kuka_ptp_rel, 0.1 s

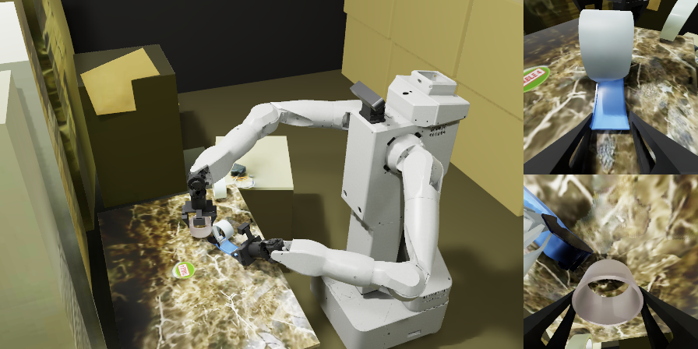R joints -97 -16 106 52 -21 -49 79, 773 -46 50, 1 -1 -100, 97 -26 1, 84. L joints 43 48 -47 -96 46 34 31, 675 110 17, 42 -75 -51, -87 -50 1, 54. Torso joints -555. Base. Camera 1096 1440 1307, -30 -77 -56, -93 36 0

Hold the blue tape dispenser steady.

R: PTP_REL {A1 0.30, A2 0.00, A3 0.14, A4 -0.44, A5 0.04, A6 0.29, A7 -0.07}
R: GRIP(78.1)
L: GRIP(48.4)
